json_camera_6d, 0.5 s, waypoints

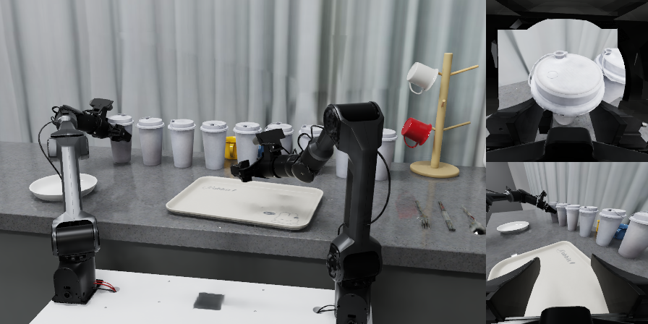R 13 11 1344, -64 0 77, 75 -21 63, 89. L -415 -90 1672, 48 21 85, 84 16 -51, 74. Camera 513, 0 -95 -30
{"right": {"position": [0.013, 0.011, 1.344], "rotation": [-0.156, -0.979, -0.134, 0.751, -0.206, 0.627], "gripper": 0.089}, "left": {"position": [-0.415, -0.090, 1.672], "rotation": [0.242, -0.965, 0.096, 0.844, 0.161, -0.511], "gripper": 0.074}}

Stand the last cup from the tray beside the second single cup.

{"right": {"position": [0.013, 0.011, 1.344], "rotation": [-0.157, -0.979, -0.133, 0.751, -0.206, 0.627], "gripper": 0.090}, "left": {"position": [-0.418, -0.102, 1.671], "rotation": [0.230, -0.970, 0.075, 0.855, 0.164, -0.493], "gripper": 0.071}}
